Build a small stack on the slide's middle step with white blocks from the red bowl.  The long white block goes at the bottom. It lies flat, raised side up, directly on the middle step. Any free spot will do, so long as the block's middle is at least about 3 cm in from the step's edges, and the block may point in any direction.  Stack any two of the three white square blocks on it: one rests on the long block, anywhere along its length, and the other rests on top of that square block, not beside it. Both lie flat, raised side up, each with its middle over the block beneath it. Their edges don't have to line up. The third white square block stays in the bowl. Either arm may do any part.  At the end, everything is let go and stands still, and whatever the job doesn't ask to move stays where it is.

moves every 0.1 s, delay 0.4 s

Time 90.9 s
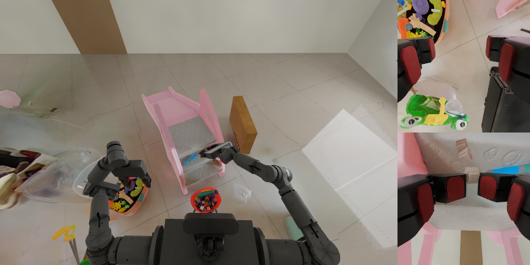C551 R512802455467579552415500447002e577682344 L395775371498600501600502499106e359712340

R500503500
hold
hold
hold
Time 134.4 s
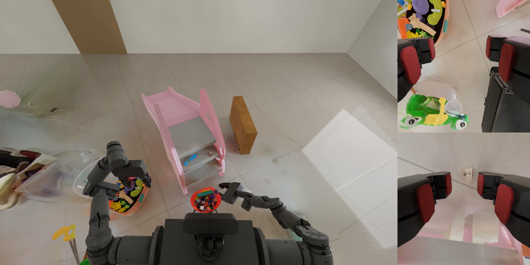C551 R539899409457580541439508421062e601751330 L395775371498600501600502499106e359712340

R500500500
R500500497
R501498500
hold
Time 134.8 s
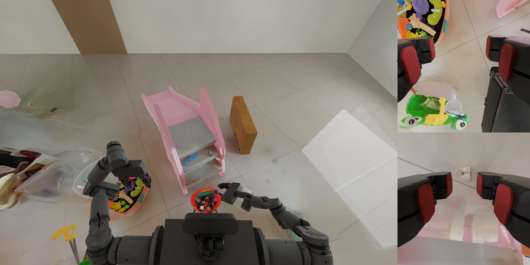C551 R538899409456580541438507422059e601752329 L395775371498600501600502499106e359712340

R500500499500500500505
hold
hold
hold
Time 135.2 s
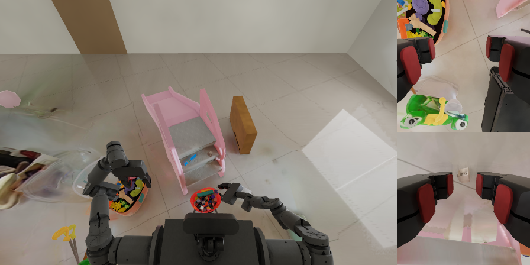C551 R538899408456580541439507421056e602752329 L395775371498600501600502499106e359712340

R500500500500500500505
hold
hold
R500500500500500500506
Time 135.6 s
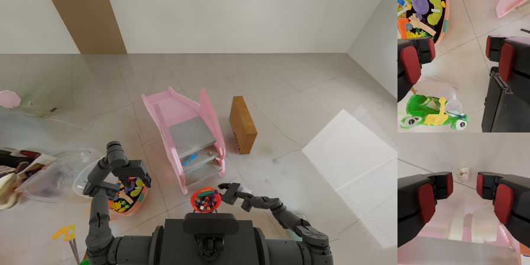C551 R538899408456580541439507421060e602752329 L395775371498600501600502499106e359712340

hold
hold
hold
R500500500500500500506
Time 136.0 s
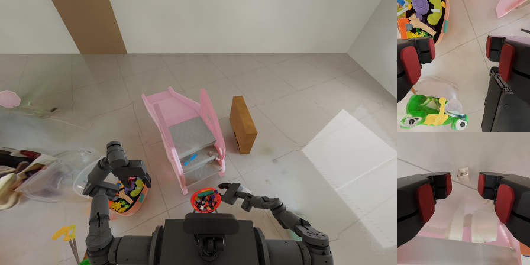C551 R538899408456580541439507421063e602752329 L395775371498600501600502499106e359712340

hold
hold
R500500500500500500506
hold
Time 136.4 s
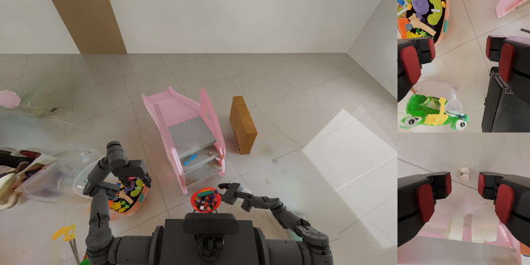C551 R538899408456580541439507421063e602752329 L395775371498600501600502499106e359712340

hold
R500500501500500500508
hold
hold
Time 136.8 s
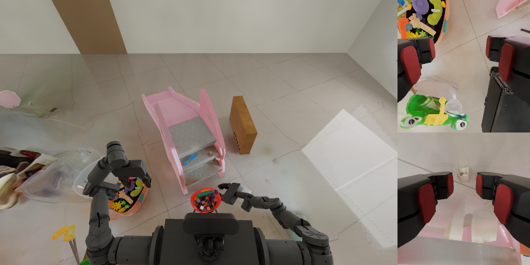C551 R538899408456580541439507421055e602752329 L395775371498600501600502499106e359712340

R500500500500500500507
hold
hold
R500500500500500500509
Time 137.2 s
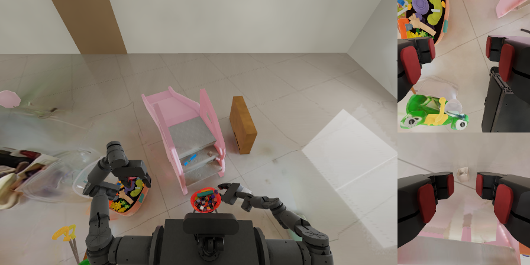C551 R537899408456580541439507421059e602752329 L395775371498600501600502499106e359712340

hold
hold
R500500500500500500511
hold
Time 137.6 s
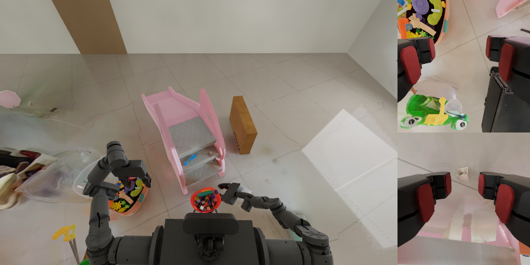C551 R537899408456580541439507421062e602752329 L395775371498600501600502499106e359712340

hold
R500500500500500500508
hold
hold
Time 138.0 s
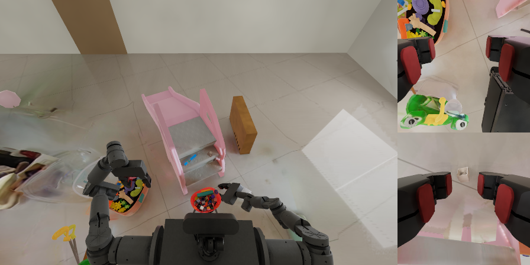C551 R537899408456580541439507421055e602752329 L395775371498600501600502499106e359712340

R500500500500500500507
hold
hold
R500500500500500500508
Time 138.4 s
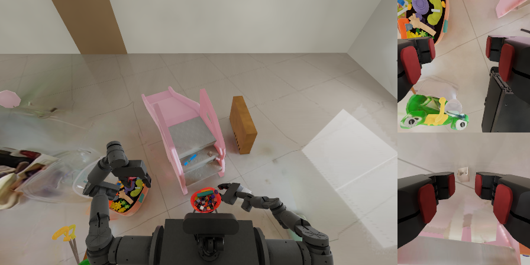C551 R537899408456580541439507421049e602752329 L395775371498600501600502499106e359712340

hold
hold
R500500500500500500507
hold
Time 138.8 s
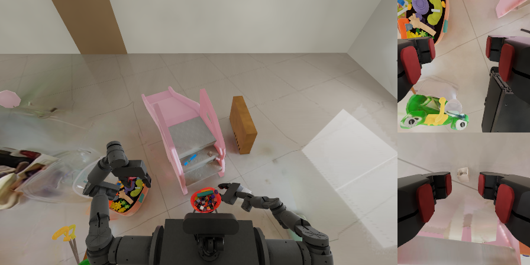C551 R538899408456580541439507421063e602752329 L395775371498600501600502499106e359712340

hold
R500500500500500500507
R500500500500500500506
hold
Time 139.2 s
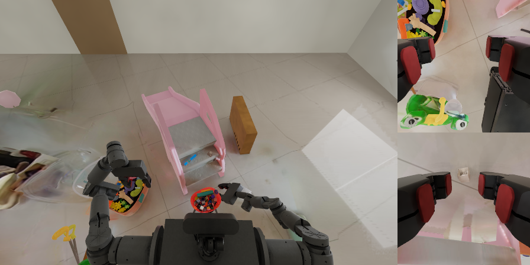C551 R538899408456580541439507421057e602752329 L395775371498600501600502499106e359712340

R500500500500500500507
R500500500500500500505
hold
R500500500500500500506
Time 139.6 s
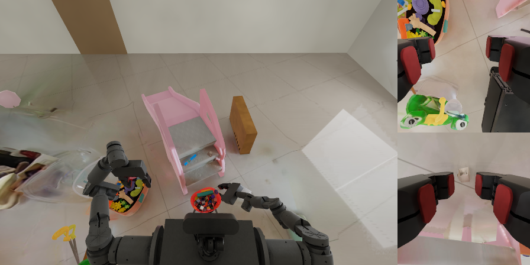C551 R538899408456580541439507421057e602752329 L395775371498600501600502499106e359712340

R500500500500500500505
hold
R500500500500500500505
R500500500500500500507
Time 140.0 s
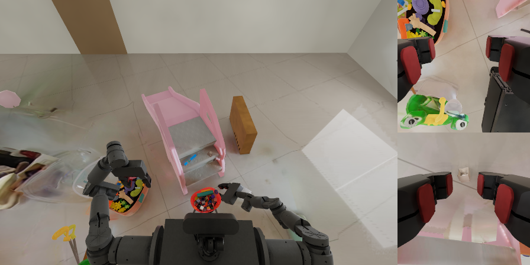C551 R538899408456580541439507421062e602752329 L395775371498600501600502499106e359712340

hold
R500499501
R499499501500500500507
R498499502
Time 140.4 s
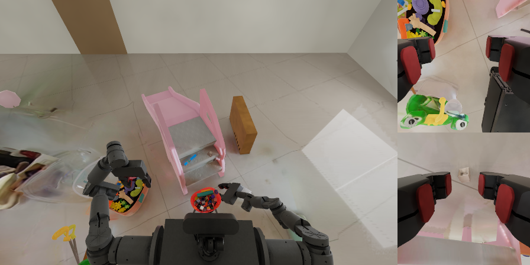C551 R538899408456580541439507421060e602752329 L395775371498600501600502499106e359712340

R498499502
R498500501500500500505
R499500502
R498500502
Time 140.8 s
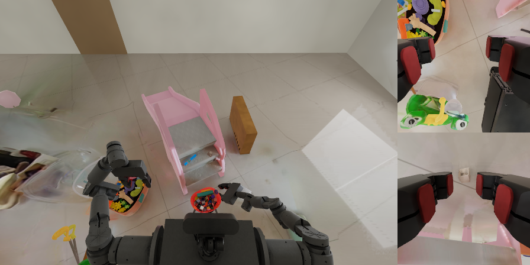C551 R538899408456580541439507421056e602752329 L395775371498600501600502499106e359712340

R498501501500500500509
hold
hold
R499499500500500500508
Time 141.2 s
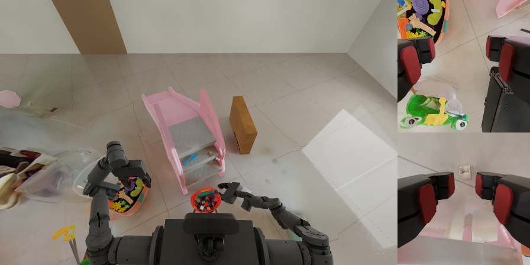C551 R537898409456580541439507421051e601752329 L395775371498600501600502499106e359712340

hold
hold
R500500500500500500506
hold
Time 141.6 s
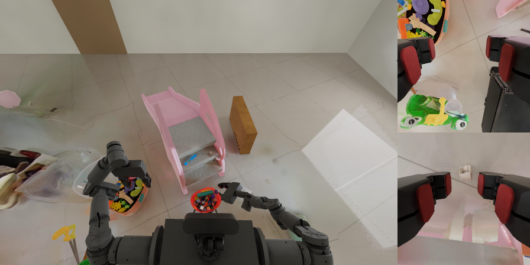C551 R537899409456580542439507421062e600752329 L395775371498600501600502499106e359712340

hold
hold
R500500500500500500507
hold
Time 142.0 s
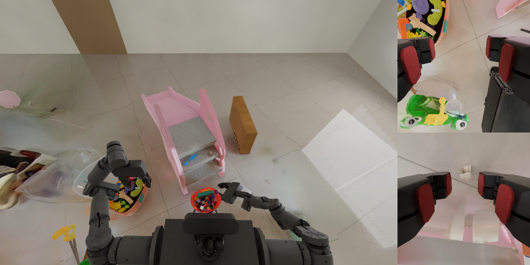C551 R537899409456580542438507422063e600752329 L395775371498600501600502499106e359712340

hold
R500500500500500500508
hold
hold
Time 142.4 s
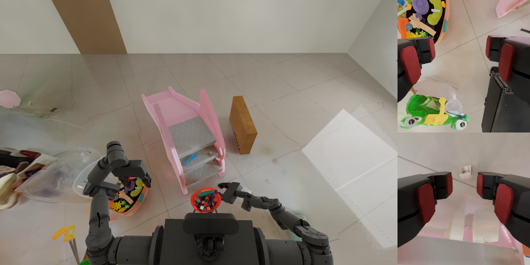C551 R537899410456580542438507422056e600752329 L395775371498600501600502499106e359712340

R500500500500500500509
hold
hold
R499500500500500500507
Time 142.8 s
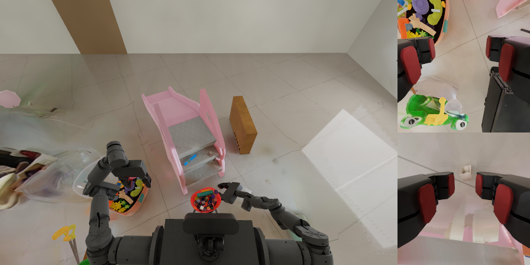C551 R537899410457580542438507422057e600752329 L395775371498600501600502499106e359712340

hold
hold
R500500500500500500507
hold
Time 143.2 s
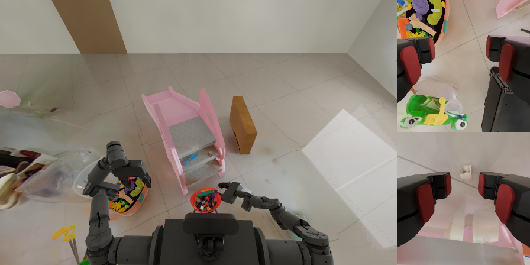C551 R537899410456580542438507422064e600752329 L395775371498600501600502499106e359712340

hold
R500500500500500500506
hold
hold
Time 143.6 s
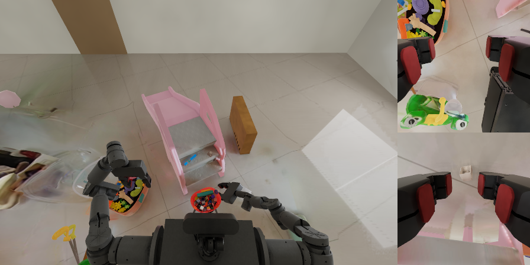C551 R537899410457580542438507422057e600752329 L395775371498600501600502499106e359712340

R500500500500500500506
R500500500500500500505
hold
R500500500500500500505
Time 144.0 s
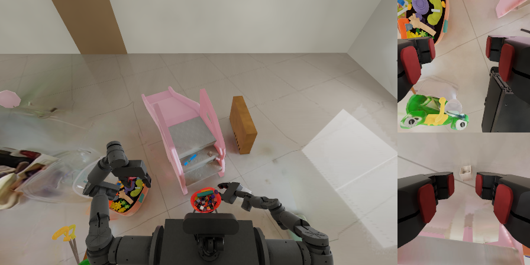C551 R537899410457580542438507422057e600752329 L395775371498600501600502499106e359712340

R500500500500500500507
hold
R500500500500500500505
R500500500500500500506
